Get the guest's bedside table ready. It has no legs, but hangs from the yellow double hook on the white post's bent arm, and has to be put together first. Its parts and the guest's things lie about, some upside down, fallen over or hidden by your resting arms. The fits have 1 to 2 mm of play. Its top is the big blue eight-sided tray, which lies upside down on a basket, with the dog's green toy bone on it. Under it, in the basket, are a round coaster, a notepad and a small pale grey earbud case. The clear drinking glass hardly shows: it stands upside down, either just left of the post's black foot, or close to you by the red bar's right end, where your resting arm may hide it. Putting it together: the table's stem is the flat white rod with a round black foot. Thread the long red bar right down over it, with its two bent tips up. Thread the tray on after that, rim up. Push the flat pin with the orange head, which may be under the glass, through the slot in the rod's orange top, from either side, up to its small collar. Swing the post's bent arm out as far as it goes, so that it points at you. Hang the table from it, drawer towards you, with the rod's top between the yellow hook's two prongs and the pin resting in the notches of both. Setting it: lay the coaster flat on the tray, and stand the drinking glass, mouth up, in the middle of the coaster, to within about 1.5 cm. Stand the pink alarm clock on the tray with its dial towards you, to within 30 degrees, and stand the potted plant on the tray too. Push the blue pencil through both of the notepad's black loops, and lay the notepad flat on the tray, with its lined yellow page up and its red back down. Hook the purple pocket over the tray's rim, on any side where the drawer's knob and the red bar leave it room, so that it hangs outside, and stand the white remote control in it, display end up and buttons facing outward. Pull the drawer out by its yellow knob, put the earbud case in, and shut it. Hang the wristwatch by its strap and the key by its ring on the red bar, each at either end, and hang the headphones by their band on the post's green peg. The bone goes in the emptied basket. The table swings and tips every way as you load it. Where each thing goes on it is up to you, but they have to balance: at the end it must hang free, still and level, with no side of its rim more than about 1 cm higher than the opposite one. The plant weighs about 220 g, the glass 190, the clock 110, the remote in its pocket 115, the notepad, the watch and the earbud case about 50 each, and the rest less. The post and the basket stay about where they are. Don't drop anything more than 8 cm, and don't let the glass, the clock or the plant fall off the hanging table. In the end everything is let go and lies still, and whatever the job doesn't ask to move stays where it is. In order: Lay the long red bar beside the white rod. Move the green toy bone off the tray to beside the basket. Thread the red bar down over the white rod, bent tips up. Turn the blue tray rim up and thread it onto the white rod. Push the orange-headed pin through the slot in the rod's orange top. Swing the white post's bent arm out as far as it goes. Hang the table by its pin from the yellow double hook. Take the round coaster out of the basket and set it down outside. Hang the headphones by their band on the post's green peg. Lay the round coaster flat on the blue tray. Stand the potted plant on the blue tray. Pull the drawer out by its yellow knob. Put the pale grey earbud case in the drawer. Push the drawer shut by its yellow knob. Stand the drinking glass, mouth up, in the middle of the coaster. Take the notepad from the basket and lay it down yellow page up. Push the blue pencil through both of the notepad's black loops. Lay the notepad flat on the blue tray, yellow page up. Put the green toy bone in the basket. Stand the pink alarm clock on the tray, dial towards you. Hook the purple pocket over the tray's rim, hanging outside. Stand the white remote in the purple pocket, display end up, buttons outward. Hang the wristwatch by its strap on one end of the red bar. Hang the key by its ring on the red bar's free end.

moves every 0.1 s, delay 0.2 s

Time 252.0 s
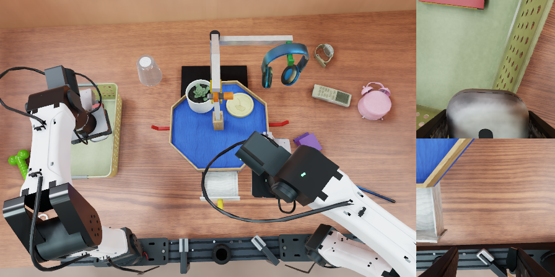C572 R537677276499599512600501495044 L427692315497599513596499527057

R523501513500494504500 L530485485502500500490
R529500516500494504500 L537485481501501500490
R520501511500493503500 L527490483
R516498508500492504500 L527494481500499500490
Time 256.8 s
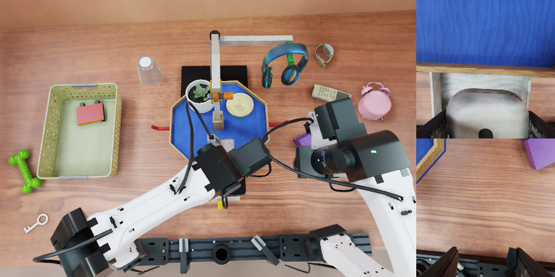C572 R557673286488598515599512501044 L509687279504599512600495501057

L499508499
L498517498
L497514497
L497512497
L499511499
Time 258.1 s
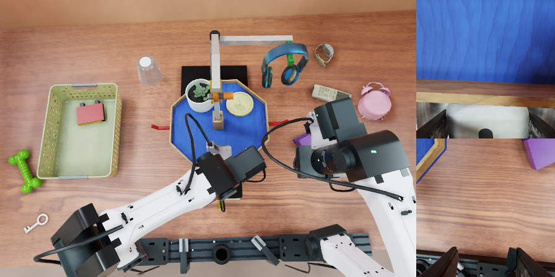C572 R557673286488598515599512501044 L509699278505599513600495501057

L497502502
L498500501
hold
hold
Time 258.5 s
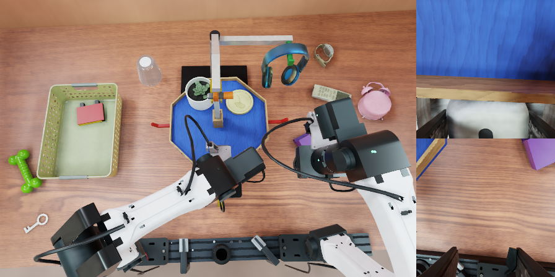C572 R557673286488598515599512501044 L508700279504599515600495501057

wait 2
L499499501500501500514
L500499500500501500511
L500499500500501500509
hold
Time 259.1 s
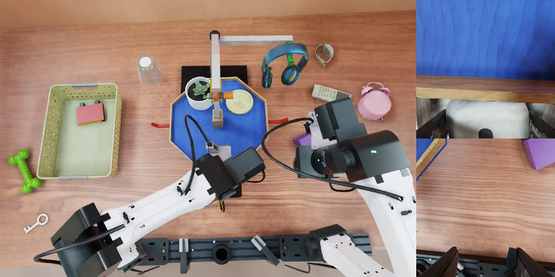C572 R557673286488598515599512501044 L508700279504599515600496501067

hold
hold
hold
hold
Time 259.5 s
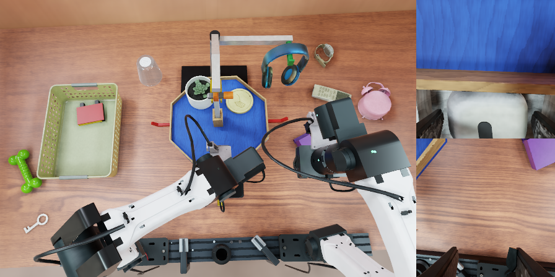C572 R557673286488598515599512501044 L508700279504599515600496500067

L500488499
L499478497
L502463498
L507450500503500495500
L509459502503499494500
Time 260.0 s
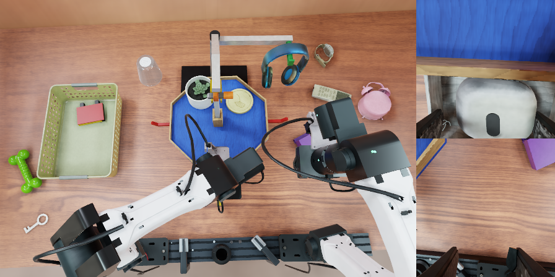C572 R557673286488598515599512501044 L506697278500599513600500500067

L509462501503499495500
L506462498501499497500
L498470511503498496500
L491482526506496495500
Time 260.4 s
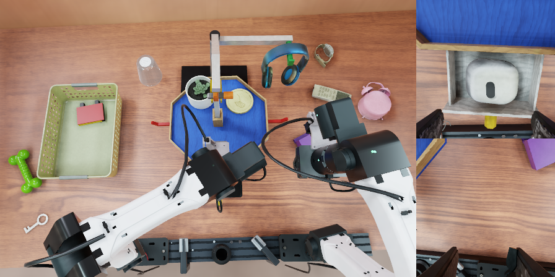C572 R557673286488598515599512501044 L506685277502599513600498500067

L487491525505497496500
R491503498500500499500 L483494528505498497500
R481507497500501498500 L479498530505498499500
R474511495500501497500 L474501534506497500500
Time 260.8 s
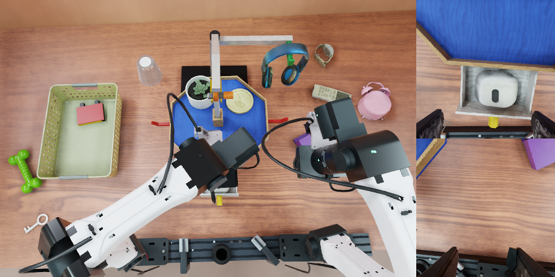C572 R557673285488598515599512501044 L502681284506598518600493504067

R483511496500503496500 L481501524505499500500
R481516493499505495500 L480500524505500501526
R476519491499505493500 L478499528505499500526
R469522488498505492500 L473500534506497501513
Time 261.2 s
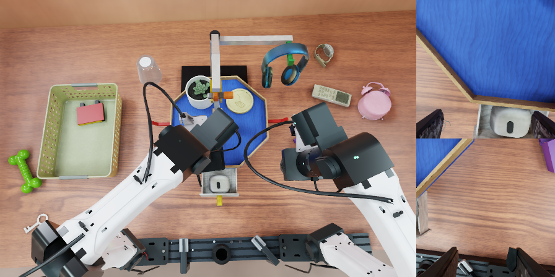C572 R548674285488598517599511505044 L495681294506597523599492508080

R480519491498506493500 L480500524505499501500
R481516490499507493500 L481501524505499502500
R477514487500506494500 L478501528505499502500
R469513484501505494500 L473501534505497503500
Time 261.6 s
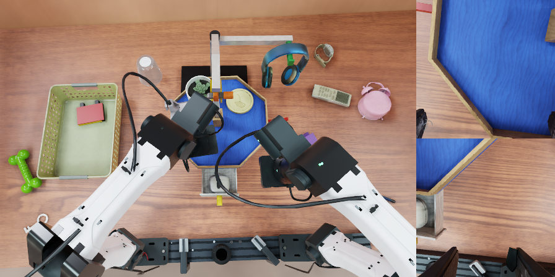C572 R538677281493599515600506505044 L489681304505596529599491511092

R479509490502506495500 L480503524503499503500
R477503491503507497500 L482505526503499504500
R472499489504506498500 L480504531504498503500
R466498484503504498500 L475504537505496504500
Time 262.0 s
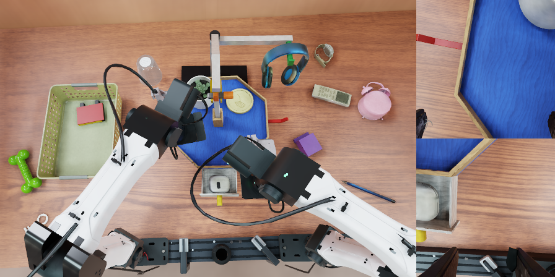C572 R529681276500599513600500504044 L481681312503594534599491515092

R477500489503505497500 L482502529503498503500
R478500488503505497500 L483499530504498503500
R475499486503505497500 L482495537506498503500
R468499482503503497500 L478494544507496503500
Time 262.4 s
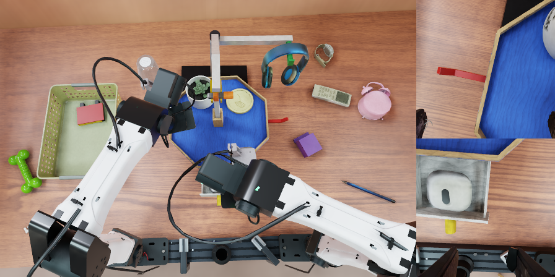C572 R518681271501599514600499503044 L474683320499593537598494519092

R478500487503504497500 L484496534505498503500
R488510494503504498500 L485496534504498503500
R494518499503503498500 L484495538505498503500
R495525500503502497500 L480494546506496504500
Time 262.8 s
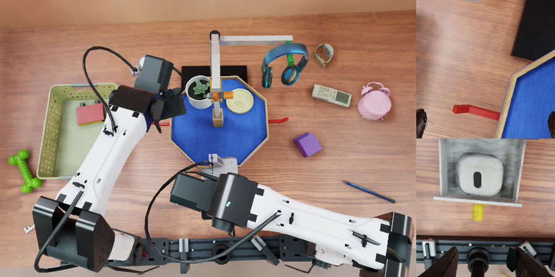C572 R510681266503599514600497502044 L468683330495591540598496522092

R500526499502501495500 L485496535504497503500
R505519498501501495500 L487496536504498503500
R506512499502500496500 L487495541505498503500
R506509499502500496500 L484495548505497503500
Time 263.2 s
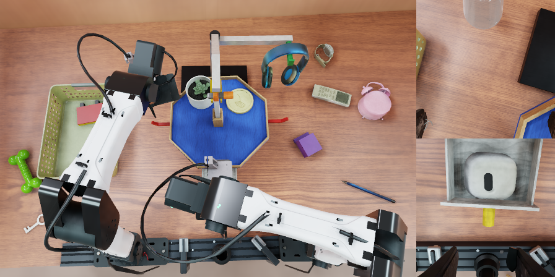C572 R507686266502599515600498500044 L463683341491590543597498525092

R506509499502500496500 L487497536503498502500
R506509499502500496500 L488501536503498502500
R506509499502500496500 L489503538503499502500
R505507499502500497500 L489506540503499502500
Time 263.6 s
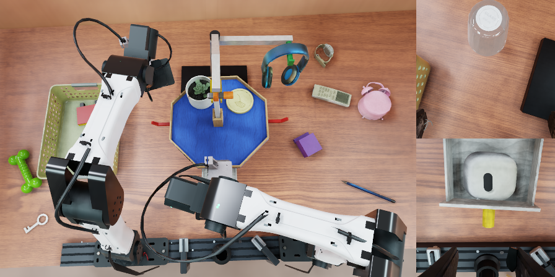C572 R507686266503599515600497500044 L459683352488588546596499527092

R503504500 L490507534502499502500
R501502500 L492509527
L494509522
L495511518
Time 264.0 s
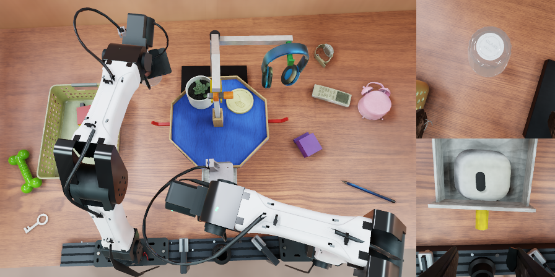C572 R508688266505598517600495500044 L456686362486587546596500528092

L496511516
L496509515
L497508514
L497508513
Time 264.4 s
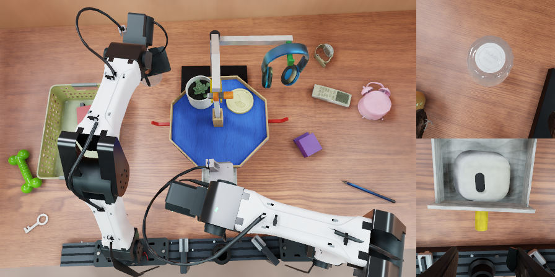C572 R508688266505598517600495499044 L455690364486587547596501528092

L497507514
L497507513
L497505512
L498503510
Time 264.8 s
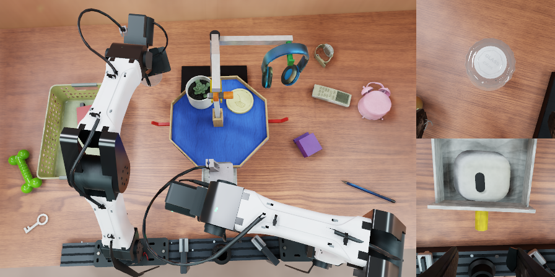C572 R508688266505598517600495500044 L454692366486587547596501528092

L498501510
L499500510
L498500509
L499500509
L499501507
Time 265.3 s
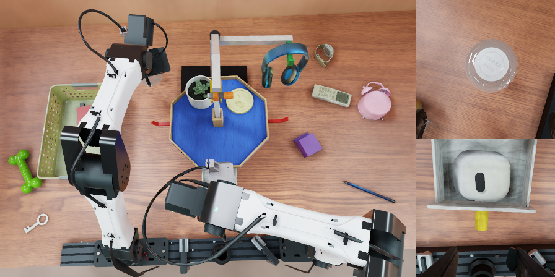C572 R508688266505598517600495500044 L454692367486587547596501528092

L500501504
L500500502
hold
hold
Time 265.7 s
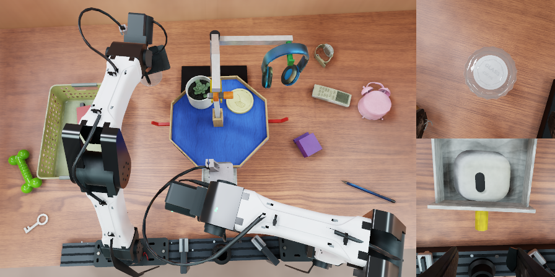C572 R508688266505598517600495500044 L454693368485587548596501528092

R499511501 L498511509
R498522503500501500500 L497523516500499499500
R500529503500502498500 L496534518
R501530504500502498500 L496538517
R502525505 L497533515
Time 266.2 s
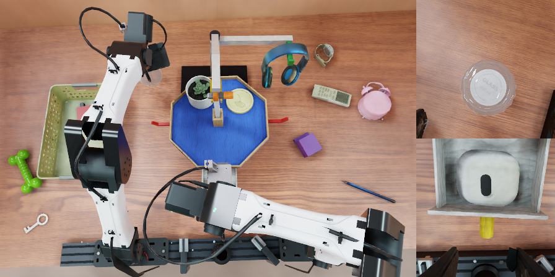C572 R507694266505598517600495499044 L453698373485586549596500530092

R504520506 L498527515
R503511505 L499516508
R503504504 L501507503
R502500504 L502500501
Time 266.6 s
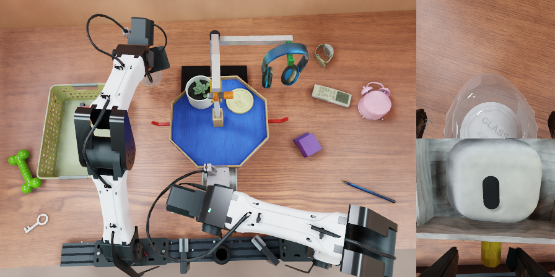C572 R507702266506598517600494499044 L451709378484587547595501530092

R502499504 L503498501
R502499504501501500460 L503499500
R501499504501501500460 L502501499
R501499504501501500481 L502501499
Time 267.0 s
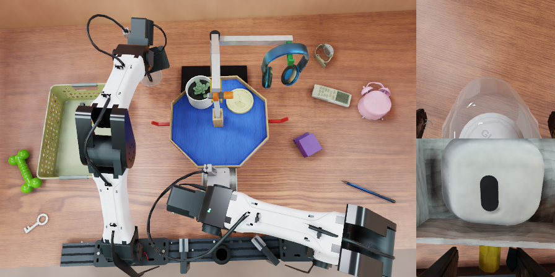C572 R507702266506598517600494499020 L451708379485587548595500530092

R501499504501501500487
R501499503501501500487
R501499503501501500487
R501499502
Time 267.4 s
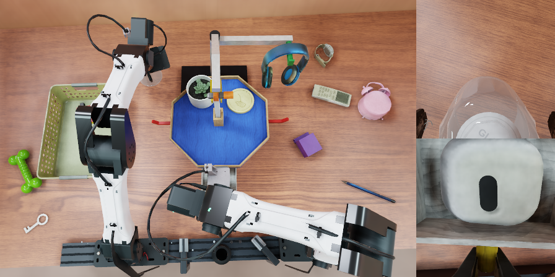C572 R508702267506598517600494499014 L451708379486587548596499529092

hold
R501499511
R501499521
R500499528
R498498530
R495497519
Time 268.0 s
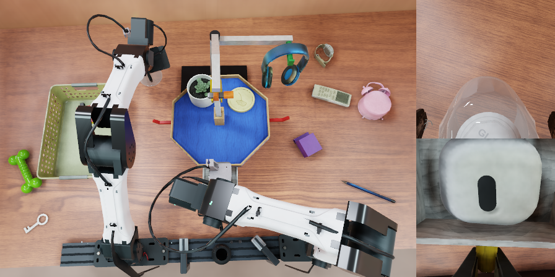C572 R509702271507598518600493498014 L451708379486587548596499529092

R492496517
R491495516
R491495518499500503490
R491496512499499503490
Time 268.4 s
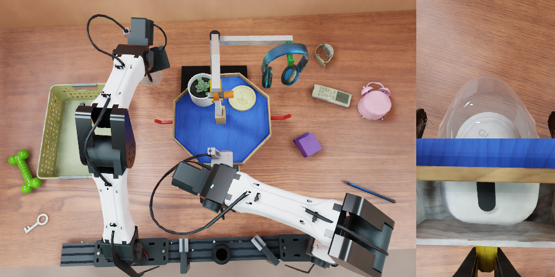C572 R510703279509598519600492498014 L451708379486587548596499529092

R491496510499499503490
R491495509499500503490
R491495510499500503490
R491495510499500503490
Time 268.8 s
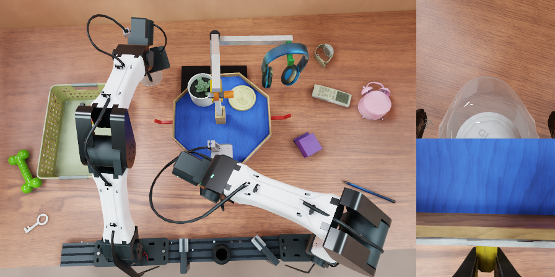C572 R510703282509598519600491498014 L451708379486587548596499529092

R491496511499500503490
R490495511499500503490
R491496508499499503490
R491496505499499503490
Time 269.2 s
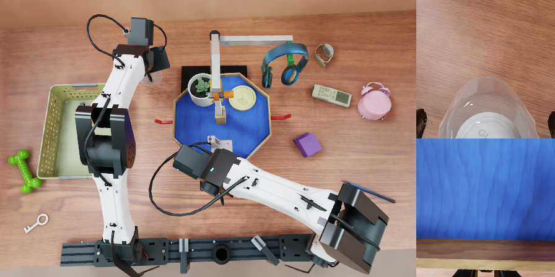C572 R510703285509598519600491498014 L451708379486587548596499529092

R491496502499499503490
R490496502499500504490
R490496502499500504490
R491496502499500504490
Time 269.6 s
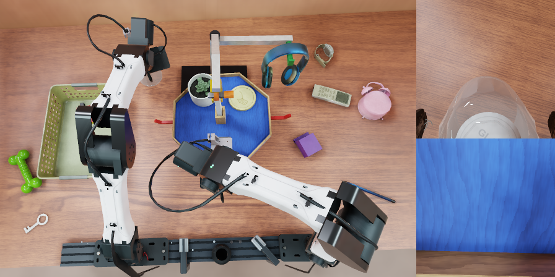C572 R510703286509598519600491498014 L451708379486587548596499529092

R491496501499500503490
R493496501
R495497501
R498497501
R499497502
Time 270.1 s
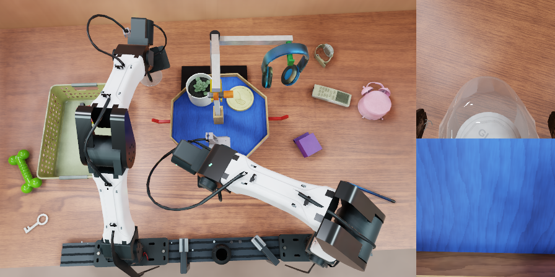C572 R508702286507598517600494498013 L451708379486587548596499529092

R500498502
R500498502
R501498502
R501498502
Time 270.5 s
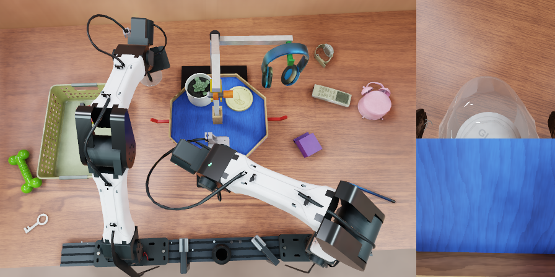C572 R508702286506598516600494498013 L451708379486587548596499529092

R501498502
R501498502
R501498502
R501498502
R501498502
R501498502
R500499502
R500499502
R500499502
R501499502
R500499502
R500499502501500500531
R500499502501500500531
R501500499500500500522
R501505492496499500500
R500506490495499501500
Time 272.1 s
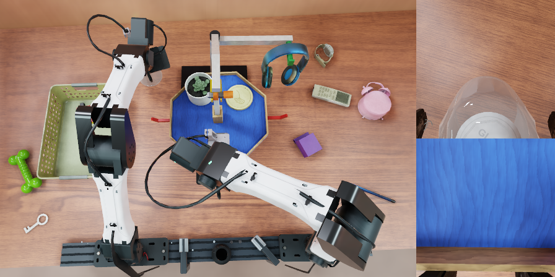C572 R508700289507597521600493497043 L451708379486587548596499529092

R500506491495499501500
R500505491496499501500
R501505492496499500500
R501494491497499500500 L499500500500500500460
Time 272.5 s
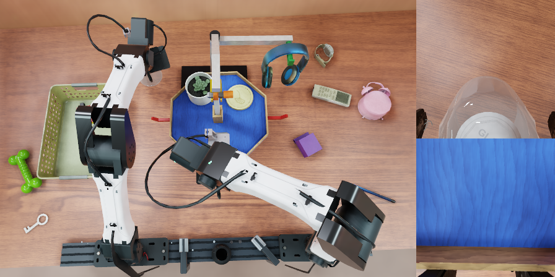C572 R508701288506598520600494497044 L451708379486587548596499529092

R501483491 L499500500500500500460
R499468492 L500500500500500500460
R493454495 L500500500500500500460
R489459498502500505500 L500500500500500500460
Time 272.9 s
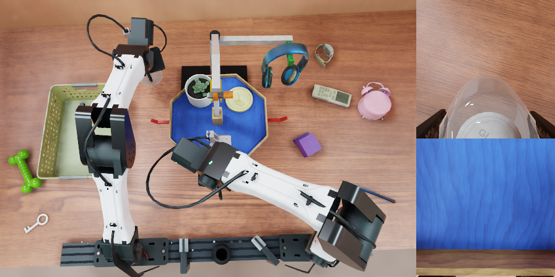C572 R510699286510598516599490497044 L451708379486587548596499529061

R489461497503500505500 L500493500500500500460
R492462495 L500485500
R494456494502503509500 L500471499
R494452495503506516500 L500458500
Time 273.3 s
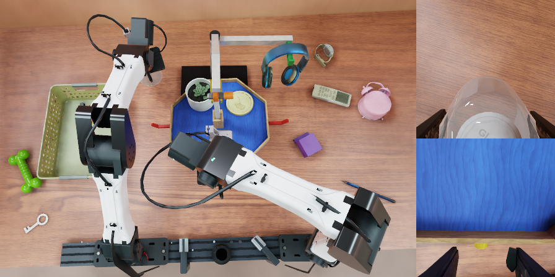C572 R509687285509598516600492498044 L451708378486587547596500529061

R499448493503508521500 L497444488505500500490
R500444492503509524500 L495429477510500499490
R500460495501508517500 L495432482511500499490
R501462495500508517500 L493426476512501499490
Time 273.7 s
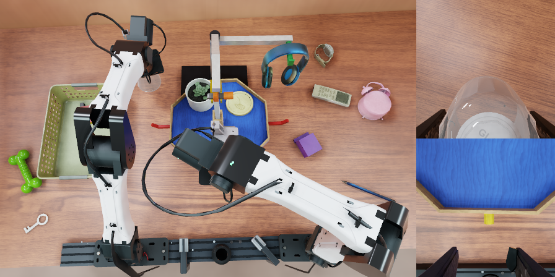C572 R508674284494598520600507495044 L451706372485591540596503529061

R502462495499509518500 L491432467509501500490
R506455495499510522500 L490435453507501500490
R509450496500510525500 L491429452510501500490
R510458497498508523500 L496435457513502499490
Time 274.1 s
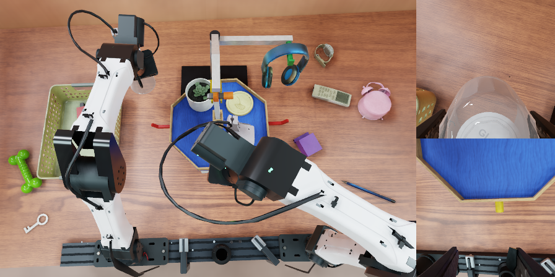C572 R510661282476594523595527486044 L449688359485589543596502529061

R509468498496506520500 L500445462514502499490
R507476499495504517500 L503456464513503499490
R503484498496502513500 L504467477511502499490
R506489499495501513540 L509469477514503499490
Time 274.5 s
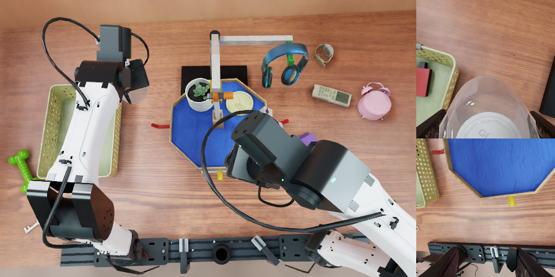C572 R515651282461588526587545479044 L448675346486585550596500528061

R512493500493501514540 L516470474517504498490
R517497501492501514529 L520468465518505498490
R508498497494498511511 L515469476516503498490
R505499498494496513505 L516472478518503496490
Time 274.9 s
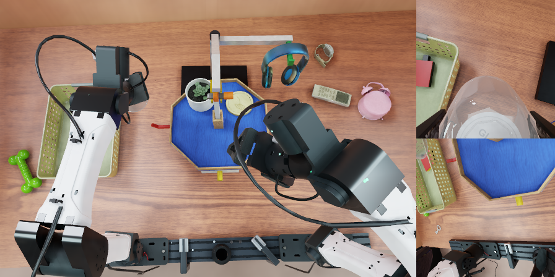C572 R522647285450583526577556469089 L451669334489579560597496523061

R508502502494497516500 L519479477520503495490
R509503503495498515500 L520482474518503495490
R504503502497497518500 L522479473520502493490
R501503504498497521500 L525480474523502492490
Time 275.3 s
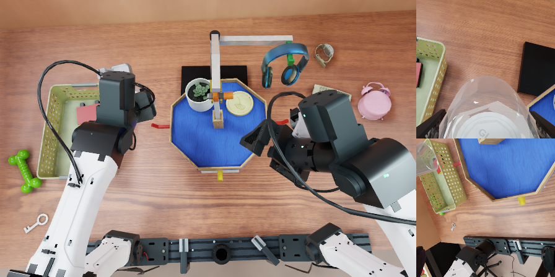C572 R527648287441577525568564464093 L458666326496569572598489516061

R500504502497497517500 L519485478518501493490
R498505502497498519500 L519487479518501490490
R498505505499499522500 L522488479520501488490
R498504501498499517500 L518489482516501489490
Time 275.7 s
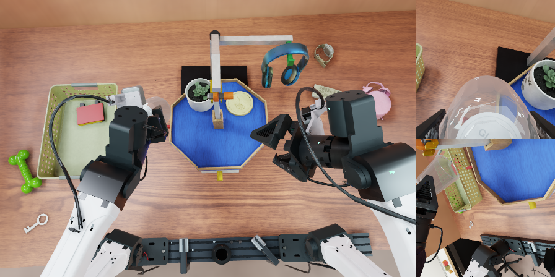C572 R529649291429565527554575463093 L466664319505554584598480507061

R502504496494498519500 L517488481514500486490
R506504497494498522500 L521487481516501482490
R514505494492498526500 L528488475517503478490
R515503489492495527500 L528489474516503476490
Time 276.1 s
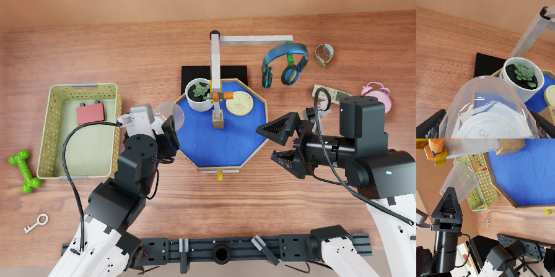C572 R533652293420551530538583460093 L475665312516540590595468497061

R500501491495493524500 L527490475514502475490
R483500498500492521500 L526490475512502474490
R482497497499494515500 L526489476511502474490
R488498489491496510500 L526489477510502473490
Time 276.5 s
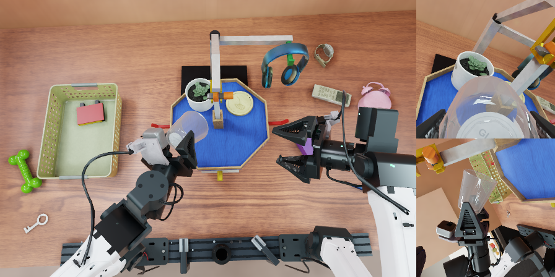C572 R537656294412537529522587457093 L487664303531522593585451483061

R493497491491497507500 L514491486506499481490
R494498494494497505500 L515495489502499484490
R495499495495497504500 L519490490503500483490
R495499495496497504500 L523487488503502483490
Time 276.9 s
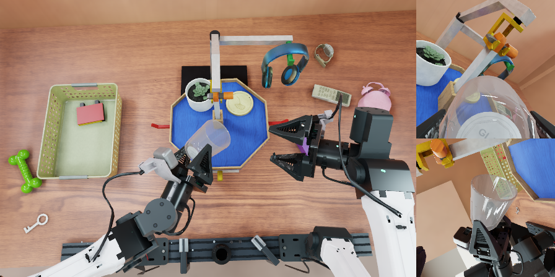C572 R534655293409530528516588456093 L497662296539503592569433472061

R496500496497497503500 L520491492501501487490
R498501497497498502500 L515490495500500489490
L513488496500500490490
L511483497501500490490
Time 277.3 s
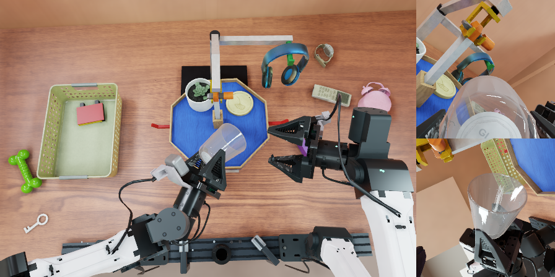C572 R533655292407528525514588454093 L506662293542496590560426469061

L510478497502500489490
L509476498502500489490
L510474498502501489490
L510472499502501489490
